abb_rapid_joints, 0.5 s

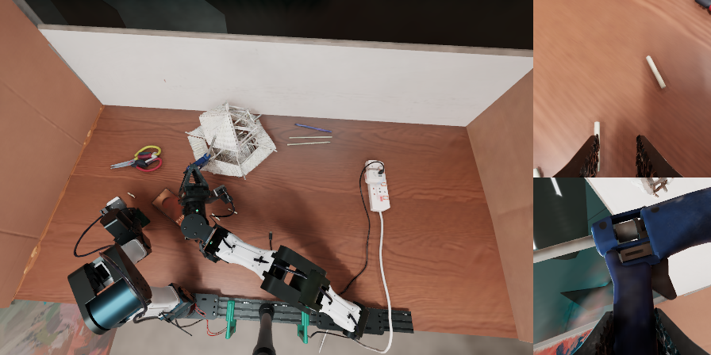R joints 68 131 92 53 53 108, 357 240 270, 97 22 14, 1 49 -87, 23. L joints 41 93 25 30 -1 -2, 269 508 48, 57 55 -61, 70 -72 1, 20. Camera 66 9 914, 40 3 -92, 7 -100 0
T_ROB_R: MoveAbsJ [67.7,130.9,92.0,52.9,53.3,107.7], vmax, fine, tool0;
T_ROB_R: g_MoveTo 23.3;
T_ROB_L: MoveAbsJ [41.3,92.9,24.5,30.4,-0.7,-1.7], vmax, fine, tool0;
T_ROB_L: g_MoveTo 20.5;

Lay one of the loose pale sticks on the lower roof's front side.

T_ROB_R: MoveAbsJ [67.7,130.6,92.4,52.8,53.3,108.0], vmax, fine, tool0;
T_ROB_R: g_MoveTo 0.0;
T_ROB_L: MoveAbsJ [42.6,95.0,21.5,34.7,-3.1,-3.6], vmax, fine, tool0;
T_ROB_L: g_MoveTo 20.9;
